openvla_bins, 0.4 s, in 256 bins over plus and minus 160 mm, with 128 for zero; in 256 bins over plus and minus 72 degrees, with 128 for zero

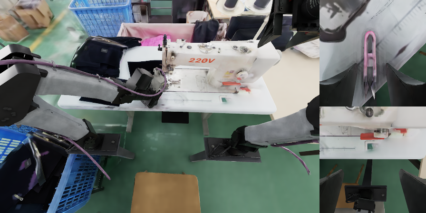R 365 -202 366, 2 -5 100, 100 4 -2, 87. L -34 -34 627, 51 -4 86, 66 66 -36, 44. Camera 558, -2 -46 -89

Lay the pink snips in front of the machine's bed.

128 128 128 128 128 128 255 128 128 128 128 128 128 127
